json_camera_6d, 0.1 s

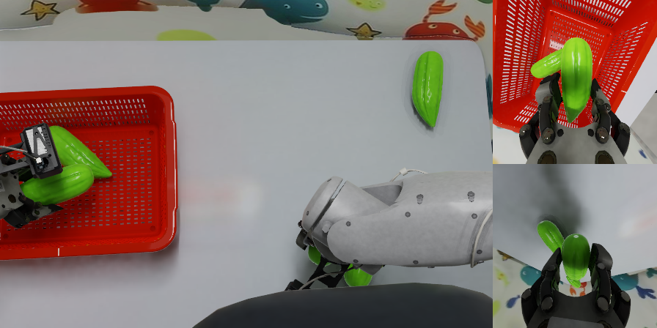R 123 121 927, 1 23 97, -84 -53 13, 52. L -300 41 926, 46 2 89, 38 90 -21, 52. Camera 1026, 0 -23 -97
{"right": {"position": [0.123, 0.121, 0.927], "rotation": [-0.543, 0.819, -0.186, -0.840, -0.527, 0.131], "gripper": 0.052}, "left": {"position": [-0.300, 0.041, 0.926], "rotation": [0.800, -0.437, -0.410, 0.381, 0.899, -0.214], "gripper": 0.052}}

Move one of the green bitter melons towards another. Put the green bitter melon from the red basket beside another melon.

{"right": {"position": [0.121, 0.123, 0.926], "rotation": [-0.539, 0.821, -0.191, -0.842, -0.523, 0.129], "gripper": 0.011}, "left": {"position": [-0.299, 0.042, 0.926], "rotation": [0.802, -0.434, -0.410, 0.378, 0.901, -0.215], "gripper": 0.010}}
